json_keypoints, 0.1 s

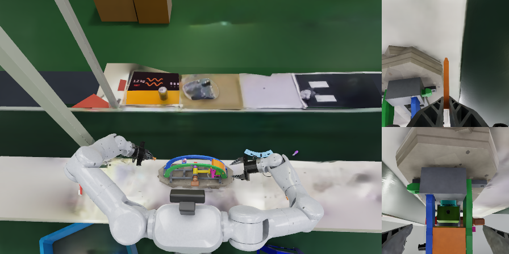R 349 -220 109, 0 87 -50, -100 -1 0, 65. L 414 232 114, 4 -64 -77, 99 -4 9, 4. Camera -124 -32 1317, 53 4 -85, 3 -100 -2
{"right": {"points": [349.9, -323.7, 169.1, 391.9, -219.6, 109.2, 307.1, -220.1, 108.9]}, "left": {"points": [409.0, 308.9, 206.3, 426.4, 231.6, 115.4, 402.3, 232.7, 113.1]}}

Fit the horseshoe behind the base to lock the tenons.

{"right": {"points": [349.8, -323.5, 168.9, 392.2, -219.4, 109.0, 306.6, -219.9, 108.8]}, "left": {"points": [403.0, 292.5, 204.3, 414.8, 205.0, 122.4, 394.8, 205.0, 121.9]}}
